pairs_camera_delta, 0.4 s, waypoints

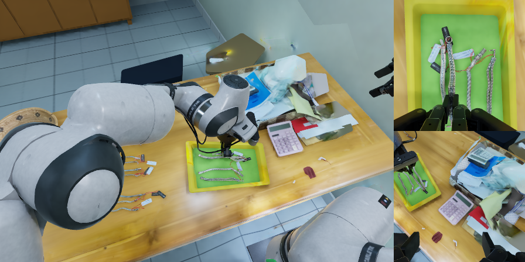R 501 -131 665, -41 30 86, 54 -68 50, 89. L 103 83 893, 1 61 79, 1 79 -61, 9. Camera 862, 0 -57 -82

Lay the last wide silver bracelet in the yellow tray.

R: position x=+0 y=+0 z=+0 rotation rx=+0.0 ry=-0.1 rz=+0.0 grip=+1 | L: position x=-49 y=+37 z=+36 rotation rx=+2.6 ry=+0.2 rz=+1.6 grip=-9
